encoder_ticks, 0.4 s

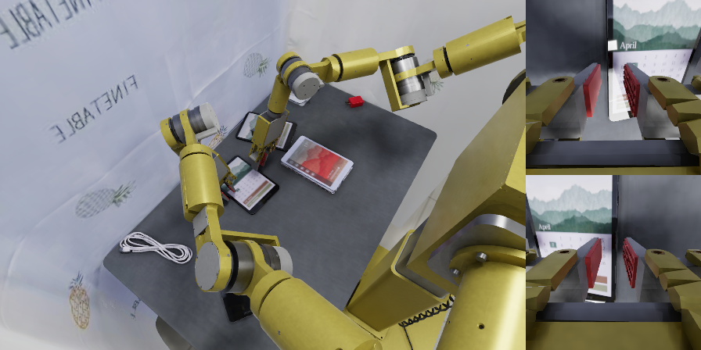R joints -43 106 -149 58 36 -81 -115, 540 -26 39, 10 25 -96, -10 -96 -26, 23. L joints -148 -102 144 -39 -53 82 -34, 552 114 40, -10 -26 -96, -9 -96 27, 24. Camera 187 444 876, 32 -44 -84, -82 -58 0
1563,3248,348,2712,2452,1129,735,23,368,888,3687,1605,1442,2986,1663,24

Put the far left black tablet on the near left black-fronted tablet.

1563,3252,348,2705,2451,1133,734,24,366,880,3689,1618,1445,2981,1665,24
